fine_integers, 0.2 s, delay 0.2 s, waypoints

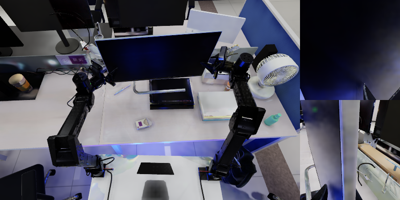R 493 -239 339, 33 94 0, 94 -33 10, 22. L 446 232 332, 82 -57 0, -57 -82 -6, 47. Camera -129 20 957, 52 2 -85, 3 -100 -1
49272,-23875,33948,-14247,-11184,-15208,2236,44585,23225,33235,18822,-6466,19112,4663

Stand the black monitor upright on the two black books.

51139,-29142,34038,-13861,-11437,-15880,0,45728,17221,37858,17131,-7082,20635,111
